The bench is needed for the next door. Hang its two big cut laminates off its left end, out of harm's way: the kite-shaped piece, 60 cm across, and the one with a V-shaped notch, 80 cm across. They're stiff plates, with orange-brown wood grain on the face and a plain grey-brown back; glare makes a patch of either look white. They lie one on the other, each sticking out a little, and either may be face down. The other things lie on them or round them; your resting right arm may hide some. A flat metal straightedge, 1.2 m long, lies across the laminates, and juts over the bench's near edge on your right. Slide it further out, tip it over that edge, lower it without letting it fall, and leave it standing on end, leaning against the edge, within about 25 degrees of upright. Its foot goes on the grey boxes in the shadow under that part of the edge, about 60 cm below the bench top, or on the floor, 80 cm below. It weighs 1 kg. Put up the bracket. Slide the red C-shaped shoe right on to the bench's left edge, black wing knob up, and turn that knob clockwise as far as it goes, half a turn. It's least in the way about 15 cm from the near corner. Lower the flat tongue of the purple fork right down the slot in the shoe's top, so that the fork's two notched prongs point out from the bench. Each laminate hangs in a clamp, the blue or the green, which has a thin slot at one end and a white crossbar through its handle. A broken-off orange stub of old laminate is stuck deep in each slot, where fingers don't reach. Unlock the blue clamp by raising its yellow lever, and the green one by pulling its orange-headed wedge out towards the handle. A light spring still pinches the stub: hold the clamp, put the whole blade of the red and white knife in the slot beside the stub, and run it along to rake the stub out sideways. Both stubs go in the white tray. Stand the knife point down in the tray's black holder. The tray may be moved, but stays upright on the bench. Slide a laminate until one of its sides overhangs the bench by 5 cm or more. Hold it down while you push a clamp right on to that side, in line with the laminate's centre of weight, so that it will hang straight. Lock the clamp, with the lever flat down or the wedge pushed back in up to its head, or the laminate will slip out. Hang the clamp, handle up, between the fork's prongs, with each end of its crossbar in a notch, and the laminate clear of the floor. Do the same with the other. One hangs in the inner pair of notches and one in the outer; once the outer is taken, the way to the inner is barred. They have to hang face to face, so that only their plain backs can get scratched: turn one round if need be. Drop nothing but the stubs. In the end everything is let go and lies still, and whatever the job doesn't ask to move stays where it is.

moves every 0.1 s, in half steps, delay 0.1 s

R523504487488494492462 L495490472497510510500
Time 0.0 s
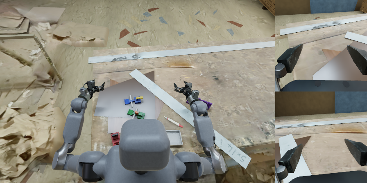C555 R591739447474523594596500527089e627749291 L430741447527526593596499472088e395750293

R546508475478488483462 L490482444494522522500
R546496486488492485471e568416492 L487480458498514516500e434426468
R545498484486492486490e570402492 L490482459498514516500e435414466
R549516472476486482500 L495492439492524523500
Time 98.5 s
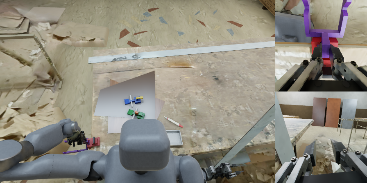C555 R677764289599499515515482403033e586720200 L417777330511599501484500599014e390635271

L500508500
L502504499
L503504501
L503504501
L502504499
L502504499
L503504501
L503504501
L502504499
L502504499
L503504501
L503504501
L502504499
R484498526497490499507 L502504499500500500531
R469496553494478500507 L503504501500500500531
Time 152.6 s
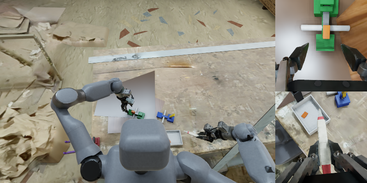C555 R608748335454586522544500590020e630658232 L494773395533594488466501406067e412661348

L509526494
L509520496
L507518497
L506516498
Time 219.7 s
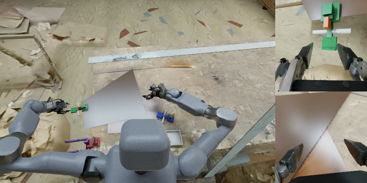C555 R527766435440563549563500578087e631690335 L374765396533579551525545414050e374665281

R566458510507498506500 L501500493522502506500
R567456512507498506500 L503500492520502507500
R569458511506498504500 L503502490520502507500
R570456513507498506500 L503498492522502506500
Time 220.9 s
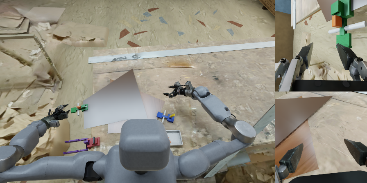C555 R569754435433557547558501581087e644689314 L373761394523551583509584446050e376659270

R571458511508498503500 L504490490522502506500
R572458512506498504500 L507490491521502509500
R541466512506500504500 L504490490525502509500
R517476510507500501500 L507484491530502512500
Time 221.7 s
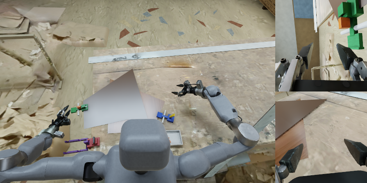C555 R582751435431555548557501582087e645689311 L376762392521523595497597477050e373669271

R494480507 L494562500501498502500
R494480507 L494550500
R494480507 L496540500
R494480507 L494534500
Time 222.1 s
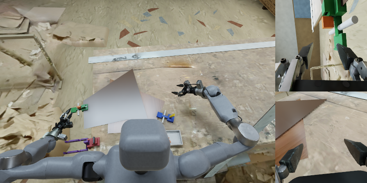C555 R582751435431555548557501582087e645689311 L376772393520523595496597478050e371678274

R494480507 L494528500
R495484504 L496522500
R499490503 L497518499
R498494501 L497516499
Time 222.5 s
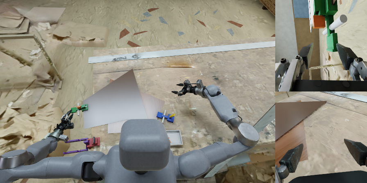C555 R581749436431554548557500582087e645689312 L375777393520523595496597478050e370683275

R498494501 L496516500
R500496500 L496516500
R500496500 L497514499
R500496500 L497508499
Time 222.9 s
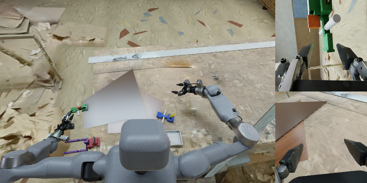C555 R581749436431554548557500582087e645689312 L375780393520523595496597478050e370685275

R500496500 L497504499
R500496500
hold
hold
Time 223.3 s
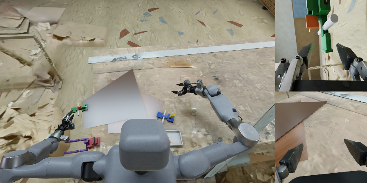C555 R581748436431553548557500582087e645689311 L375780393520523595496597478050e370686275

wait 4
L501506514
L504512526
L504508531
L501502525
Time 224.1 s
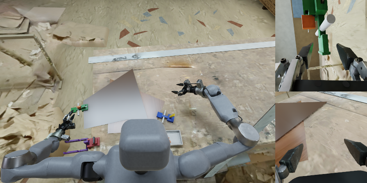C555 R581748436430553548557500582087e645688311 L376783396520523595496597477050e370689276

L500500522
L501498519
L503498518
L503498518
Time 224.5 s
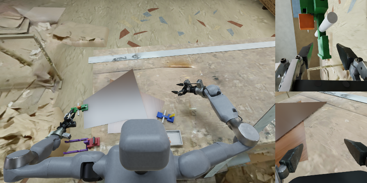C555 R581748436430553548557500582087e645688311 L376784400520523595496597477050e370692276

L503498518
L501498514
L502498510
L500496504
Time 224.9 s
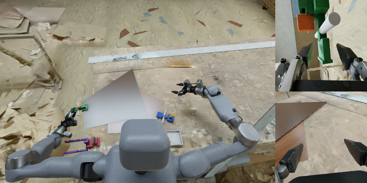C555 R581748436430553548557500582087e645688311 L377784402520523595496597477050e370694277

L500496504
L499496503
L499496503
L499496503
L499496503
L499496503
L499496503
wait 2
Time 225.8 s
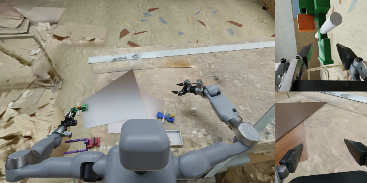C555 R581748436430553548557500582087e645688311 L377784402520523595496597478050e370694277

hold
hold
L500500500499500498460
L500500500499500498460
L498500501500500500460
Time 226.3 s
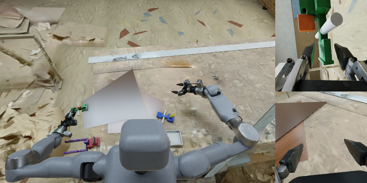C555 R581748436430553548557500582087e645688311 L377784402520523595497597477022e370694277

L498500501500500500479
L499506498498500501482
L499506498498500501482
L499506498498500501482
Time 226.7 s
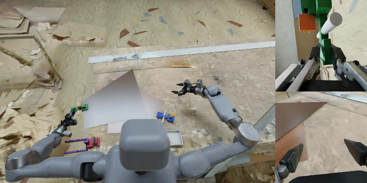C555 R581748436430553548557500582087e645688311 L377783403520522595497597478019e370693277

L499506498
L499506496
L499506496
L499506496
L499506496
L499506496
L499506498
L499504498
L499504498
L499504498
L501504497
L501504497
L499504498
L508458499509500507490
L518412502518500512490
L527384504522502513490
L535378507522504513484
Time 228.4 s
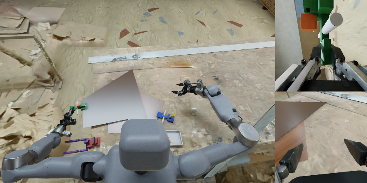C555 R581748436430553548557500582087e645688311 L377771402518516597488598486016e370685275

L539376510517506515485
L539374510511506517487
L539372510505504517488
L540374508500502517489
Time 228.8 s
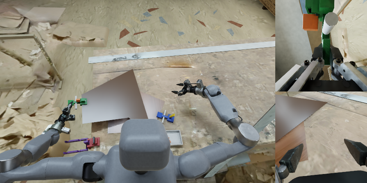C555 R581748436430553548557500582087e645688311 L382749403518514597475596491012e373670270

L540372508501502519489
L540372510499502520490
L543372511499502520490
L546372512500504522490
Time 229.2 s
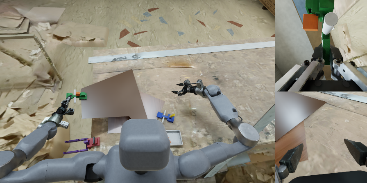C555 R581748436430553548557500582087e645688311 L387726404515520597460591487012e381652263

L550376512500504522490
L553376513499504520490
L557378514500504522490e560434472
L559378513499504524490e561438474
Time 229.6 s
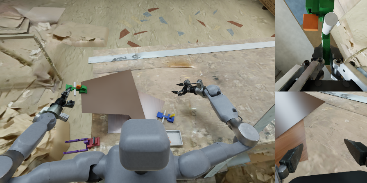C555 R581748436430553548557500582087e645688311 L394703406511526596445582484012e392638257

L564384515497504525490
L568384518499504524490
L570386519499504524490
L572390519497504525490
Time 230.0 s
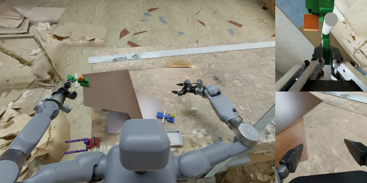C555 R581748436430553548557500582087e645688311 L404683409506533594432570480012e405626253

L577392521498504527490
L579392525498504529490
L581398526497504529490e563460512
L582400528497504529490e564462515
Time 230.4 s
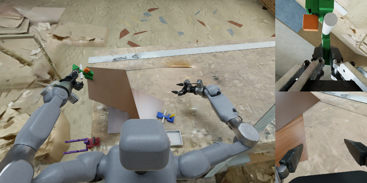C555 R581748436430553548557500582087e645688311 L418665412500539592419554477012e419616254

L582400528498504533490
L579402527497504536490
L576404524495504536490
L574404524495506536490e542480529
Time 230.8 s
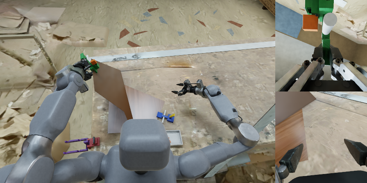C555 R581748436430553548557500582087e645688311 L433648417491543590408530476012e432610259

L560418521497506529490e509492529
L550432517500506522490
L540442514500504517490
L542442513500504517490e496496523
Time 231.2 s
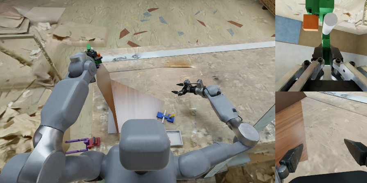C555 R581748436430553548557500582087e645688311 L441637420484545588403511477012e438607264

L537440513500504515490e481500527
L542442513501506513490
L542438513503506507490
L535438512503506503490e484502524
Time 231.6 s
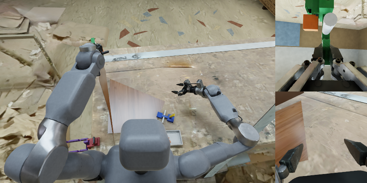C555 R581748436430553548557500582087e645688311 L447629422481545587402500478012e437606269

L525438509504506500490e464506523
L523438508506508498490
L500444500506508498490
L476450494504508499490
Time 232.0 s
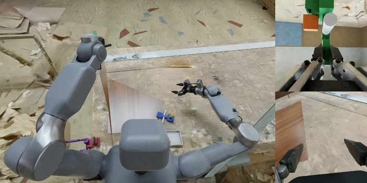C555 R581748436430553548557500582087e645688311 L449620423484544588402500482012e433607272

L461460488503506497490e448518495
L460466486503506497490e449518490
L467472487504506499490
L474476489504506499490
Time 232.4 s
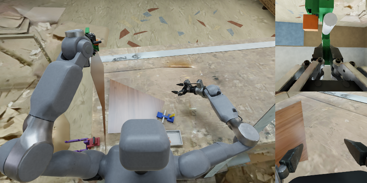C555 R581748436430553548557500582087e645688311 L440616421487545588401500485012e426610271

L477480490504504499490
L488482492
L493484494
L493484494
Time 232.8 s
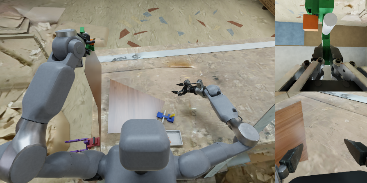C555 R581748436430553548557500582087e645688311 L436615420487545589401500486012e422611270

L489484494e503500486
L491484493503504497490e506500483
L491484493
L489484494
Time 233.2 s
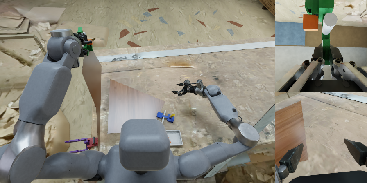C555 R581748436430553548557500582087e645688311 L433614419489545589401500487012e422611268

L493484494
L500484496
L506486498e507498491
L506486498e509498490
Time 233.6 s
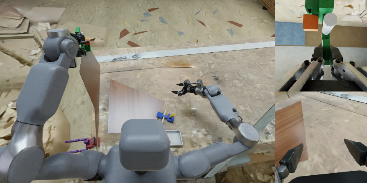C555 R581748436430553548557500582087e645688311 L431614418489545589401501487012e422612268

L506486498
L506486498
L508486499
L508486499
L508486499
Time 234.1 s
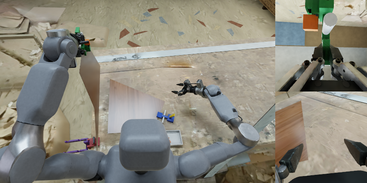C555 R581748436430553548557500582087e645688311 L431614418489545589401501487012e422611267

L506488498
L504492499
L504496499
L504496499
